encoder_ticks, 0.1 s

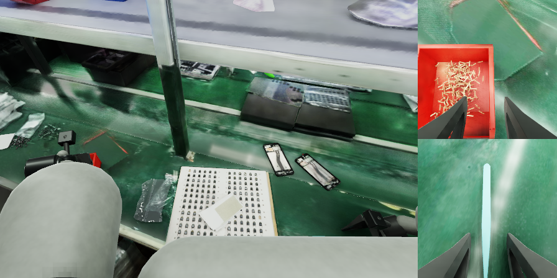R joints 21 60 5 -74 10 -47 -79, 291 -356 17, 1 75 -67, 100 0 1, 36. L joints 11 33 29 -100 25 52 -14, 496 506 106, 65 16 -74, 24 -97 0, 37. Torso joints 680. Base. Camera 63 60 683, 69 2 -72, 1 -100 -1
2287,2727,2108,1206,2163,1512,1144,36,2170,2427,2373,910,2329,2634,1893,37,680,0,0,2048

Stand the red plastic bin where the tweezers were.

2295,2736,2108,1189,2168,1516,1144,38,2163,2425,2369,922,2324,2630,1894,33,680,0,0,2048
